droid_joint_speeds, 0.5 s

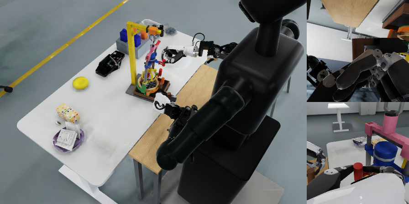R joints 28 -14 40 99 -85 -23 -33, 435 -8 253, 24 95 -22, 97 -24 0, 15, tips -15 126 190, -16 169 200, -26 128 150, -48 134 143, -69 139 137. L joints -21 40 -21 -118 75 35 34, 317 87 164, 19 -95 -24, 95 24 -20, 19, tips 57 136 191, 60 178 200, 60 135 146, 80 139 136, 101 145 128. Camera -145 775 1143, 40 -48 -78, -77 -64 0

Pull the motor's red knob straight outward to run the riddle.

[0.04, 0.03, 0.01, -0.08, 0.02, 0.02, 0.03, 1.00, 0.000, 0.000, 0.000, 0.000, 0.000, 0.000, 0.000, 0.000, 0.000, 0.000, 0.000, 0.000, 0.000, 0.000, 0.000, 0.00, 0.00, 0.00, 0.00, 0.00, 0.00, 0.00, 1.00, 0.000, 0.000, 0.000, 0.000, 0.000, 0.000, 0.000, 0.000, 0.000, 0.000, 0.000, 0.000, 0.000, 0.000, 0.000]
